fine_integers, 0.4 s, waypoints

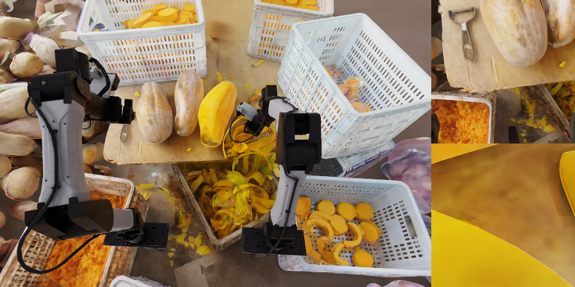R 437 -149 396, 21 38 -90, 86 -52 -2, 18. L 276 274 672, 44 -2 -90, -1 -100 1, 98. Camera -126 -32 1214, 51 1 -86, 5 -100 1
43676,-14934,39649,-24865,-13978,-5518,1759,27612,27369,67189,30417,-172,7138,9820

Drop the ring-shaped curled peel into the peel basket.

43654,-14956,39610,-24887,-13997,-5569,77,27611,27369,67189,30417,-173,7138,9820
